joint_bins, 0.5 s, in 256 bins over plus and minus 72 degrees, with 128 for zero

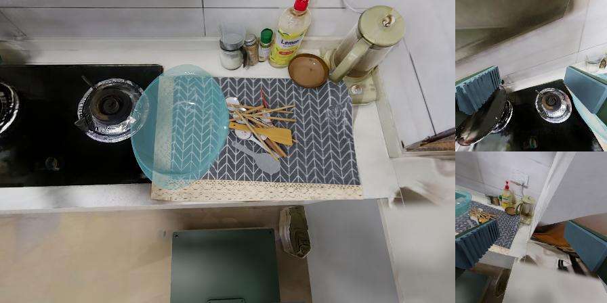R joints 146 18 -45 -132 125 101 36, 177 -474 413, 92 -1 -39, 11 -95 28, 86. L joints -5 58 -50 -134 -51 125 -47, 458 377 419, 93 2 -36, -10 -95 -31, 86. Camera 226 19 682, 29 -4 -96, -3 -100 3

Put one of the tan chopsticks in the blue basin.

99 150 125 117 125 92 139 61 128 128 128 128 128 128 128 255
